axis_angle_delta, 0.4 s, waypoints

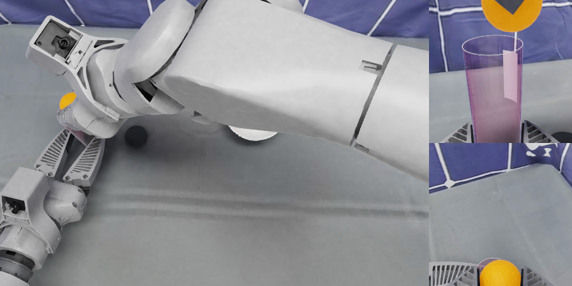R 587 115 171, 26 55 -79, 90 -43 0, 35. L 584 132 49, 90 -22 -37, -24 -97 0, 43. Camera 339 -88 710, 32 -1 -95, -2 -100 0

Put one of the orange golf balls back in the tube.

right position: -0.4 1.5 -0.9; rotation: 0.23 0.09 0.97 2.2; gripper: 3.1
left position: -0.1 0.1 -0.3; rotation: -0.26 0.85 0.47 0.3; gripper: 3.6
